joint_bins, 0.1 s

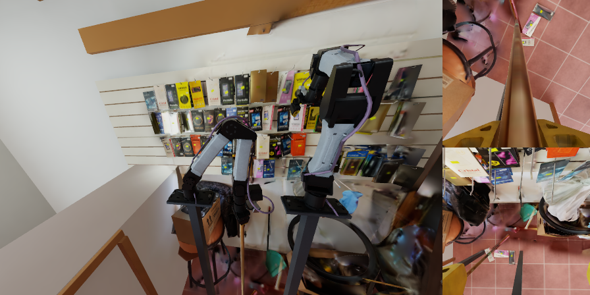R joints -12 77 99 -83 -7 -11, 277 -286 571, 49 2 -87, 2 -100 -1, 82. L joints -80 131 33 11 -4 -18, 48 27 85, 7 -4 -100, -89 -46 -4, 22. Camera -416 12 672, 91 18 -36, 16 -98 -7

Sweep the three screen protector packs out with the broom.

128 128 128 128 128 128 225 141 130 129 130 129 130 0
